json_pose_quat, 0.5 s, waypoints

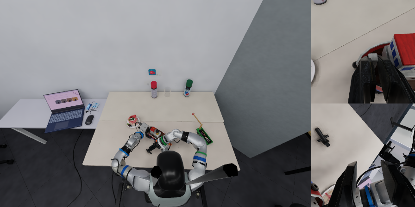R 206 104 161, -21 73 -65, -53 47 70, 34. L 384 127 114, 71 -49 -51, -57 -82 -1, 11. Camera -72 47 1008, 63 2 -78, 0 -100 -3
{"right": {"position": [0.206, 0.104, 0.161], "rotation": [0.023, -0.300, 0.857, 0.419], "gripper": 0.034}, "left": {"position": [0.384, 0.127, 0.114], "rotation": [0.144, 0.827, -0.261, 0.476], "gripper": 0.011}}

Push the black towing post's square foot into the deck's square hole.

{"right": {"position": [0.216, 0.106, 0.075], "rotation": [0.180, -0.401, 0.881, 0.174], "gripper": 0.033}, "left": {"position": [0.383, 0.127, 0.114], "rotation": [0.145, 0.827, -0.261, 0.475], "gripper": 0.000}}
